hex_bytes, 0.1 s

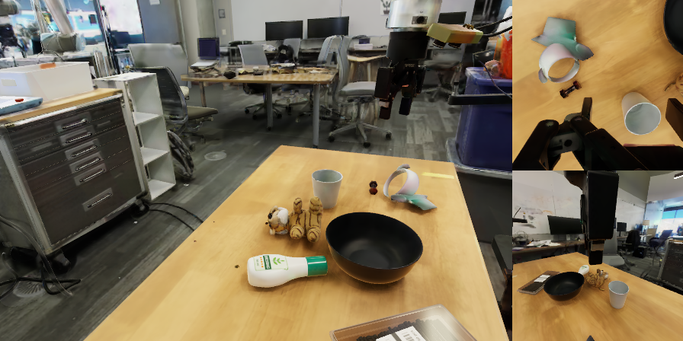R 292 187 652, -6 100 -4, -80 -8 -59, 69. Camera 433, -2 42 91, 100 5 0

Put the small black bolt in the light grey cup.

7397778C57C587F95E5A2
